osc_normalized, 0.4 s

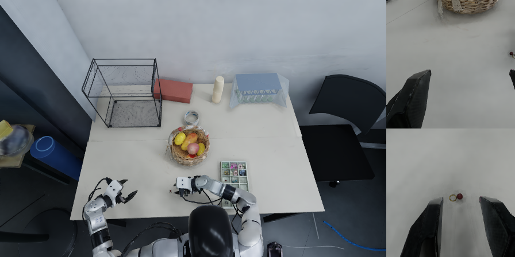R 249 116 47, -1 82 -58, 100 0 -1, 29. L 249 304 144, 61 -61 -50, -70 -71 1, 63. Camera 23 56 1056, 48 -3 -88, -4 -100 1

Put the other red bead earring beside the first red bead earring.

[-0.003, 0.078, -0.111, 0.009, 0.000, -0.013, 0.46, 0.000, 0.000, 0.000, 0.000, 0.000, 0.000, -0.57]
